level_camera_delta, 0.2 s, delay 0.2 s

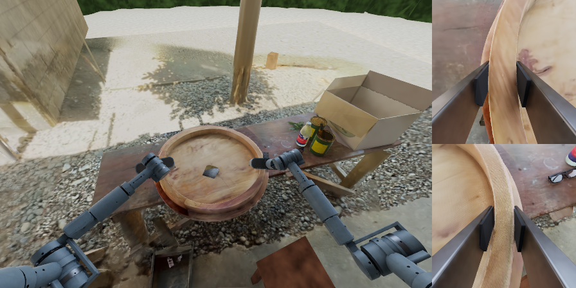R 243 781 621, 4 78 62, 100 0 -7, 27. L -283 778 572, -14 87 47, 96 0 28, 34. Base. Camera 908, 0 71 70, 100 0 0

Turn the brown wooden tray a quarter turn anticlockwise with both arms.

R500499524500492500473 L505499487500492500466
